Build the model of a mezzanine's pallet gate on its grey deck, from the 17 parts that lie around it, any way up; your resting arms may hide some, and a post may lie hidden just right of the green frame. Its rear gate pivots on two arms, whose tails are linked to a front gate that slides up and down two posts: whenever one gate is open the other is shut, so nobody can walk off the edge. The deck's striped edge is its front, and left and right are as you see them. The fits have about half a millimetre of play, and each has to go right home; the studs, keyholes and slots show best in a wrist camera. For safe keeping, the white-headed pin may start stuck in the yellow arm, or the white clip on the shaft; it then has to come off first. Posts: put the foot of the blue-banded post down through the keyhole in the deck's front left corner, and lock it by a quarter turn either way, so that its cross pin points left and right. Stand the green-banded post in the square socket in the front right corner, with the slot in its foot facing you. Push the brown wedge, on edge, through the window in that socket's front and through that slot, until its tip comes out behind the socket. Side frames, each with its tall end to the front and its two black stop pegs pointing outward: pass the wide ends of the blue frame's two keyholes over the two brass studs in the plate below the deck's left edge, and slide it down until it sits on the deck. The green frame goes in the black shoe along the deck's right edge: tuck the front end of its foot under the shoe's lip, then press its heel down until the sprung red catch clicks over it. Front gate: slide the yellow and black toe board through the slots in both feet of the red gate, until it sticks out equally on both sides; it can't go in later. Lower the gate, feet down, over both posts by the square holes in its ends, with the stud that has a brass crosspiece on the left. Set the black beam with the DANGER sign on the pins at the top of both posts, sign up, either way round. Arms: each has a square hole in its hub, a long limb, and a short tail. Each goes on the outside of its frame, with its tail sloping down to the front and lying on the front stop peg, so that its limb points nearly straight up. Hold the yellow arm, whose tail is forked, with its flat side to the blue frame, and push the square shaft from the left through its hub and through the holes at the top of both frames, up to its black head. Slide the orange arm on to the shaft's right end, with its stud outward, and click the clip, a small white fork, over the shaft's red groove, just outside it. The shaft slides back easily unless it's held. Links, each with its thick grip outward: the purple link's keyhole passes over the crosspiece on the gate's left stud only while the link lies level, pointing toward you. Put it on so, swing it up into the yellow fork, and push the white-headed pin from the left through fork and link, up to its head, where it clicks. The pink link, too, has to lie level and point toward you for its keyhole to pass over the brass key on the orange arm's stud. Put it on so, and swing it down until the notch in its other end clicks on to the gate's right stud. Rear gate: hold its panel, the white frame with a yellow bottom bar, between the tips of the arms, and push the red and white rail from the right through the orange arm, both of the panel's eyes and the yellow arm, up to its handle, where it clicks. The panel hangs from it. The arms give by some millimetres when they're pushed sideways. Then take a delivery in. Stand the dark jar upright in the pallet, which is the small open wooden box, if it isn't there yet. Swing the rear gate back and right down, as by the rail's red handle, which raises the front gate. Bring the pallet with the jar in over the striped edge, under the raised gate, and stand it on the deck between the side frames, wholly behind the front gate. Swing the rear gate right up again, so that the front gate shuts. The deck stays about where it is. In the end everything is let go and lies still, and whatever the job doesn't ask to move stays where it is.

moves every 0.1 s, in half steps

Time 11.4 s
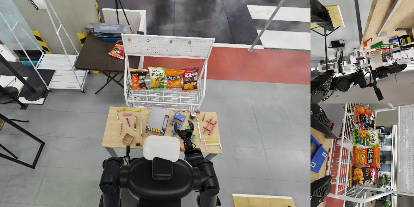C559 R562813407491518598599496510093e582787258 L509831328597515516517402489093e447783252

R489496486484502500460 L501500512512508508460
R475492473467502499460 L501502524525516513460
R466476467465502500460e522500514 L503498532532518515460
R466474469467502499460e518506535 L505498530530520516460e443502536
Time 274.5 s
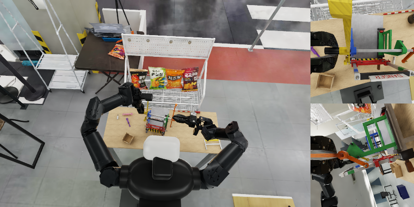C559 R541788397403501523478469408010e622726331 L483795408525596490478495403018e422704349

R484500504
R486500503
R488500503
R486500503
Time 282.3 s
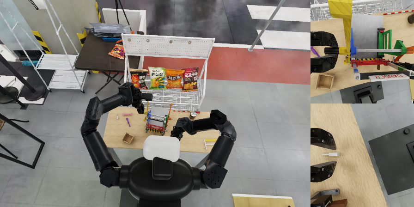C559 R550845371500600500408500539031e603717346 L483795408525596490478495403018e422704349

R502510500
R502514500
R502516498
R503510497
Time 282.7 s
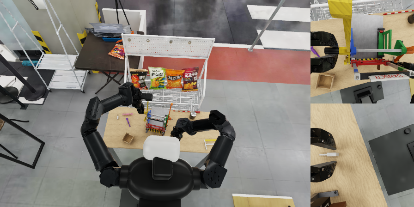C559 R550847371500600500408500539031e603718346 L483795408525596490478495403018e422704349

R502504498
hold
hold
R502500500500500500469
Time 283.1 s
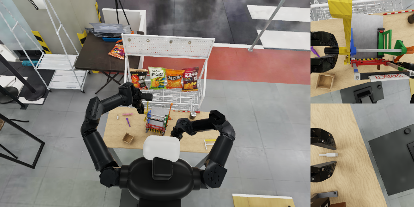C559 R550848371500600500408500539031e603719346 L483795408525596490478495403018e422704349

R502500500500500500469
R502500500500500500478
R502500500500500500493
R502500500500500500493
R502500500500500500493
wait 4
R515462501
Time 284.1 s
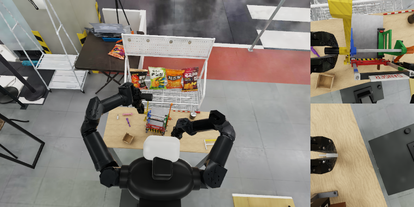C559 R551847371500600500408500538008e604717345 L483795408525596490478495403018e422704349

R529426500498498500493
R543410511500496502493
R556414514500494502493
R549410516498492500493
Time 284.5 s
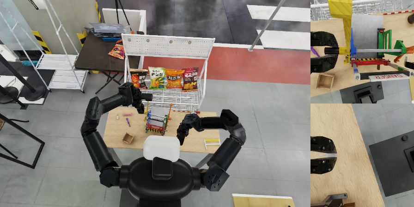C559 R561831371500600498406501535008e613707339 L483795408525596490478495403018e422704349

R531400520498490500493
R491398525500490502493e517462478
R463400527500492502493e502470491
R432412524501492504493
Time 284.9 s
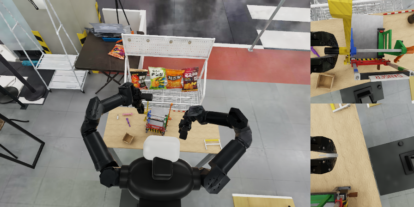C559 R561814373500600495404501529008e616700335 L483795408525596490478495403018e422704349

R419420525503492503493
R412432520500492502493
R408436521500492502493
R434458523
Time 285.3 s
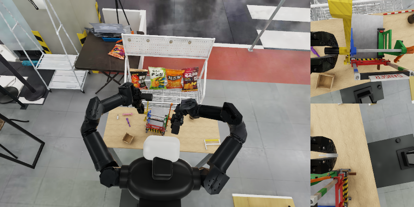C559 R543799377499600494403500524008e607694340 L483795408525596490478495403018e422704349

R463476525
R482488520
R483492514
R484494512
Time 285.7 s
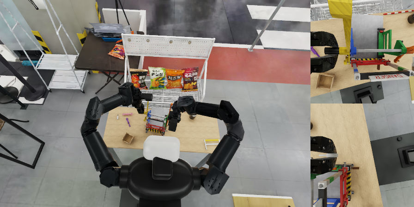C559 R540797380499600495403500524008e603693342 L483795408525596490478495403018e422704349

R484494510
R484494510e492510508
R486494509e492512508
R485494507500498500493
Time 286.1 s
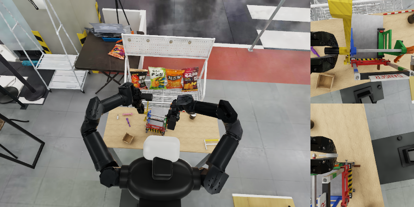C559 R537796382499600495403500524008e602694343 L483795408525596490478495403018e422704349

R491496504
R492498502
R496500501
R496498499
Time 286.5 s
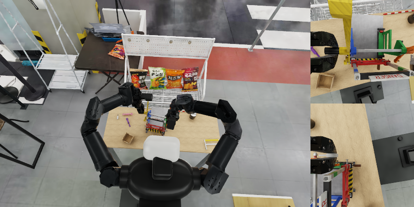C559 R537796383499600495403500523008e601695344 L483795408525596490478495403018e422704349

R494498499
R494498499
R496498499
R496498499
R494498499
R494498499
R496498499
R496498499
R496498499
R494498499
R494498501
R496498501
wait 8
R499500506502500502493
R501500512
R503500514504500501493
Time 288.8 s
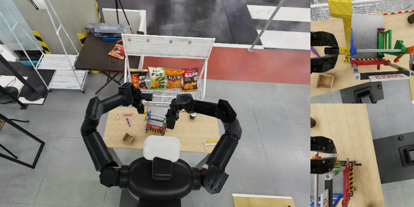C559 R536796384499600496403499523008e601695344 L483795408525596490478495403018e422704349

R502500508
hold
hold
R503498503
R503498503
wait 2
R501498504
R501498504502502502493
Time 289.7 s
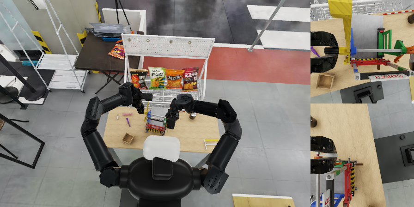C559 R536796385498600497403499523008e601695344 L483795408525596490478495403018e422704349

R501498504
hold
R500500502
R501500506
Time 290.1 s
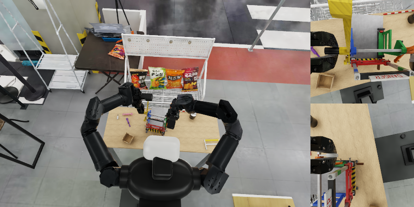C559 R537795385498600498403498524008e602695343 L483795408525596490478495403018e422704349

R501500506
R501502506
R502502510
R503502514
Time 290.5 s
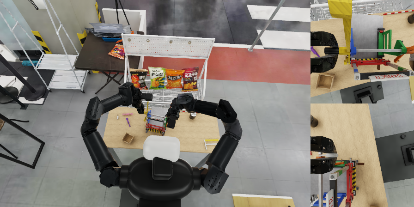C559 R537795386497600498403498523008e601695344 L483795408525596490478495403018e422704349

R504502518
R504502519
R503500512
R501500506
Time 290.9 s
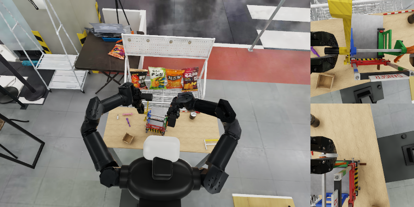C559 R538796388498600498403498524008e600695344 L483795408525596490478495403018e422704349

R501500504
R501500504
R501500504
R501500504
R501500504
R501500504
R501500504500500500516 L500500500500500500515
R501500504500500500516 L500500500500500500515
R501500504502500500513 L500500500500500500513
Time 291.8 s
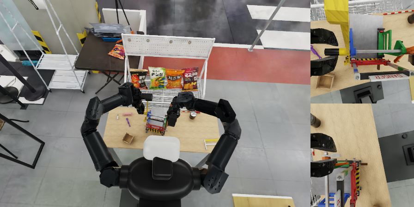C559 R538795390498600499403498524020e600696344 L483795408525596490478495403028e422704349

R497502497500500500505 L500500500500500500506
R496500493
R499500494
R499500494
R499500494
R499500494
R499500494
R499486494 L496486501
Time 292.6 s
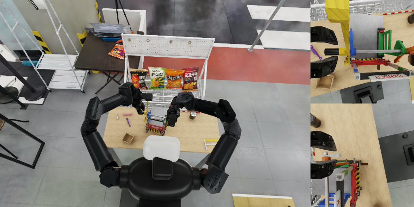C559 R538795389498600499403498524023e601695344 L483795408525596490478495403031e422704349

R498472492 L492474502
R499446496 L485450506
R500428498 L483432506
R503456493498510511500 L477458505508512506500
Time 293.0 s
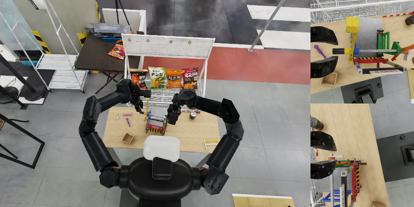C559 R538786388498600498403499524023e602692342 L481787409524596489478495403031e421700347

R506492482496524519500 L471492500514522515500
R514514470492530520500 L467520489515526519500
R511512467492530520500 L468522493516526517500
R509512469494530520500e561528461 L468528493514526517500
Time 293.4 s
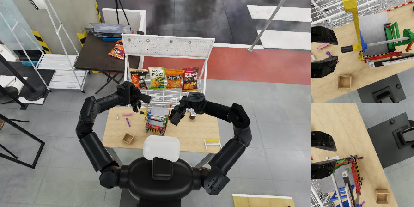C559 R540786385483598497411486544023e612693336 L475787409512599498461503408031e418697345

R511512469494530520500e560532458 L468532493515526519500
R507512466493528522500 L468538493515526519500
R507512468493528522500 L468540493514526517500
R509514467493530522500 L465546492514526517500
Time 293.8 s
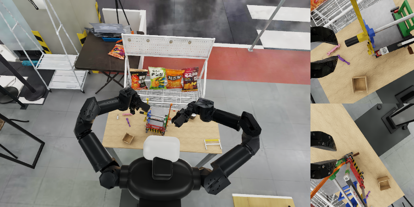C559 R542788381468595500426475563023e624699327 L469794409500600509444507418031e417696344

R511516467493530522500 L465550492515526519500
R510516465492530520500 L467556491515526519500
R508516465492530520500 L467558491514526517500
R507514466493528522500 L467564489512526518500
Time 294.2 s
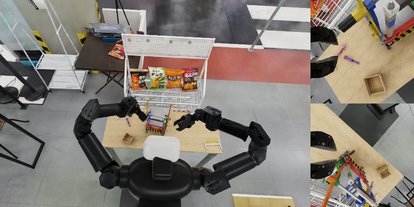C559 R544790375452588506450467580023e634706314 L462806409489597524426508433031e416697344

R509514467493528522500 L467570489513524520500
R509514467492528520500 L468574487513524520500
R507512468492528520500 L470574484512524518500
R503510477495518513500 L478552486507516511500
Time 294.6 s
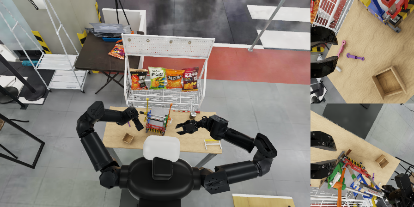C559 R547792371442581514472464589023e640713301 L456819408483592536415505447031e418701346

R503510477494516512500 L480554486505514511500
R503508477495520515500 L477562497511518514500
R505510476495518513500 L476562487507516513500e509538510
R503510477495518513500 L481564490502510508500e508544508
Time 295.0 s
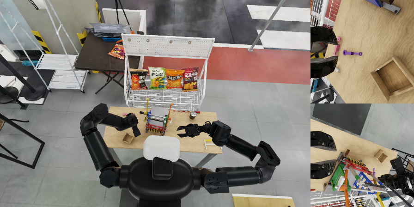C559 R548793368438576520485464592023e642717294 L453828408480588543410502456031e420706348

R503508479495520515500 L485568506501506506500
R505510476495520515500 L481572508501504506500
R504510474494524518500 L490544500
R505512470492528520500 L493516495
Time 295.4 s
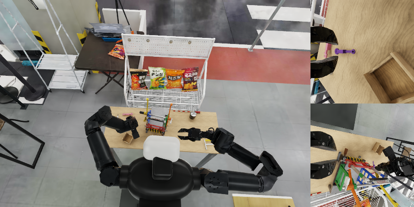C559 R550795364434568530508466594023e643722280 L450839409479587545409500459031e423714350

R507514468493530522500
R507512468493530522500
R507512466493528522500e491504434
R505512468493528524500e490496439
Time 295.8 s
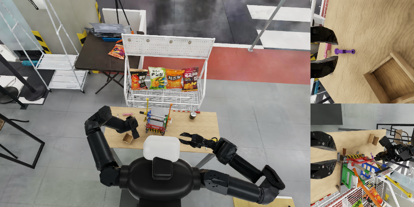C559 R552797360432559543533472590023e642726265 L450839409479587545409500459031e423714350

R509514467493530522500
R509516467491532523500
R505512468491530523500
R507512468493530522500
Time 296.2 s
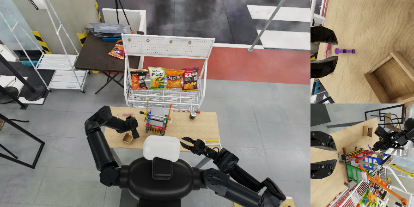C559 R554799355434552554553482583023e639727254 L450839409479587545409499459031e423714350

R501506479497516515500
R499508480495514513500e494492483
R505506485497518513500e494492481
R505512478495518513500
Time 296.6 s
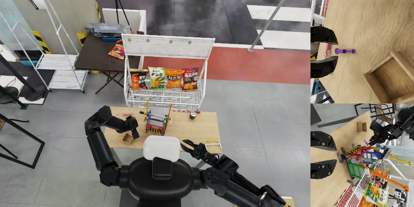C559 R556800352437546563567490574023e636726248 L450839409479587545409499459031e423714350

R503508485496512509500
R501506487495510507500
R504504489496512509500
R503504485497514513500
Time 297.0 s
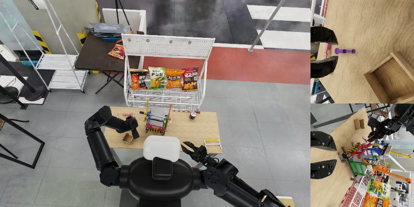C559 R557801350440544567573495569023e635726244 L450839409479587545409499459031e423714350

R503506485497516513500
R502506489497510507500
R499502494
hold
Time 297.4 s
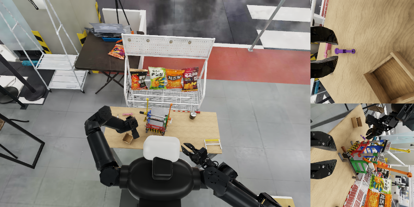C559 R557802348443542570577499563023e633727242 L450839409479587545409499459031e423714350

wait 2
L498514502
L497526503
L498528498500502500500
L500524498
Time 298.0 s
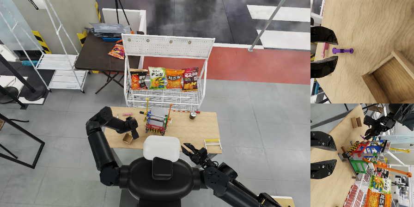C559 R557802348442542570577500563023e633727242 L449843410479586546409500459031e424716350

L498520500
L500518500
L502512498
L504512499
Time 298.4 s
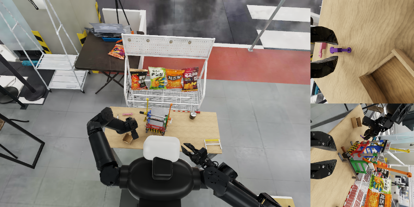C559 R557802348442542570577500563023e633727242 L448845411479586546409499459031e425719350

L502516502
L502518500
L503512497
L505506497
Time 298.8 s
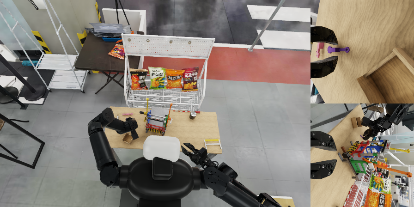C559 R557802348442542570577500563023e633727242 L448848412479586546409499459031e426720350

L506502499
L505502497
L505502497
L505502497
L505502497
L505502497
L503502497
L503502497
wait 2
L502500500500500498469
L502500500500500498469
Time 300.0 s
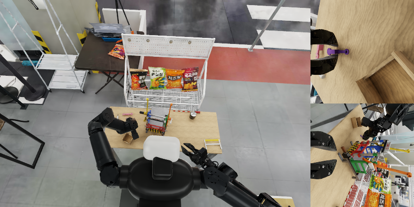C559 R557802348442542570577500563023e633727242 L449848412480586546408500460017e426721351

L498502498500500500478
L495502497500500502491
L495502497500500500491
L495502497498500500491
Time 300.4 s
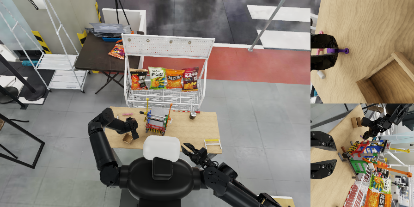C559 R557802348442542570577500563023e633727242 L449848412480586547408501460010e426721350

L495502497
L495502497
L495502497
L495502497
L495502497
L495502497
L495502497
L496502499
L501470494500502492491
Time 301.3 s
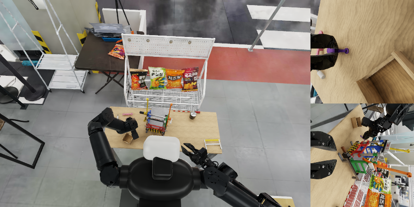C559 R557802348442542570577500563023e633727242 L449847411481587545408501460010e424720350

L508438490502504483491
L518442498506508474491
L526464496507512466491
L520480487504510464491
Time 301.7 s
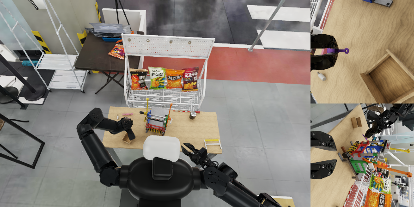C559 R557802348442542570577500563023e633727242 L453840408502588547408520466010e412713344

L518480490505510466491
L523480491507510466491
L520482489507510466491
L520484487505510466491
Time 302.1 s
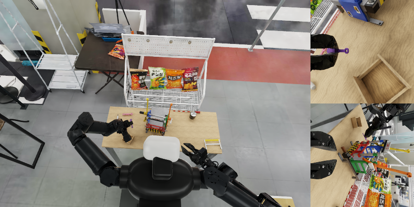C559 R557802348442542570577500563023e633727242 L458837404528583548414544474010e403713336

L518484490505510466491
L516484490505510466491
L514486489505510466491
L516486490505510466491
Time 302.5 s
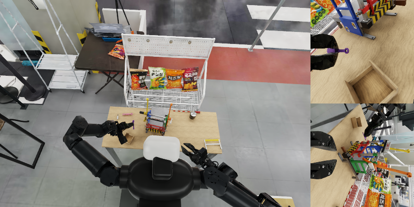C559 R557802348442542570577500563023e633727242 L462835400552572546426565482010e398716331

L516486490505510466491
L518484490507512466491
L516486490507510468491
L516488488505510468491
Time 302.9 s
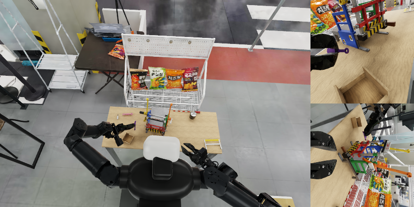C559 R557802348442542570577500563023e633727242 L466831396572554543444582489010e398721330

L522488487505512466491
L520490487505512466491
L521490485503512467491
L521492485503512469491
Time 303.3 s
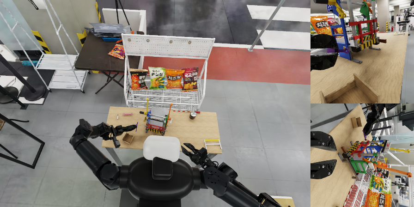C559 R557802348442542570577500563023e633727242 L470828393587533537467594494010e402730333

L521490485505512468491
L523492483505512466491
L525492482505512466491
L527498486503508477491
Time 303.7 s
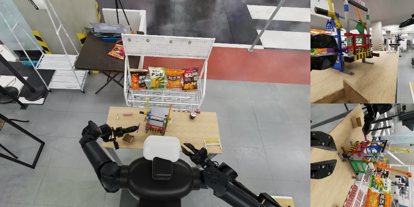C559 R557802348442542570577500563023e633727242 L474826389595511531490599498010e410741336

L526502490502504489491
L521496493502504491491
L518492498504504491491
L518494498503502493491
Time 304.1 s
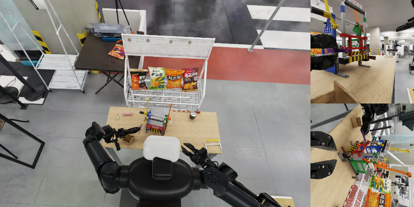C559 R557802348442542570577500563023e633727242 L478826387596505529495600499010e414746336

L518494496503502495491e501512494
L518492498503502493491
L514494499503502493491
L511494502
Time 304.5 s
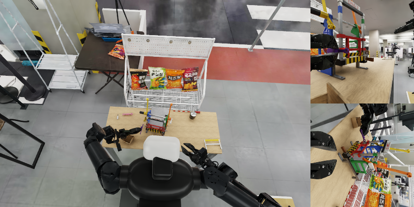C559 R557802348442542570577500563023e633727242 L480826386596502528499600499010e414748335

L507494503
L505494503
L505496503
L503494503
L503494503
L503494503
L503494503
L505494503
L503496503
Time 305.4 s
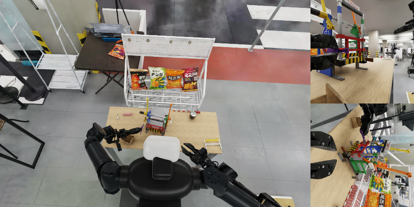C559 R557802348443542570577500563023e633727242 L480826386596501527499600500010e415748335

L503498503
hold
hold
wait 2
L503498495500498498491
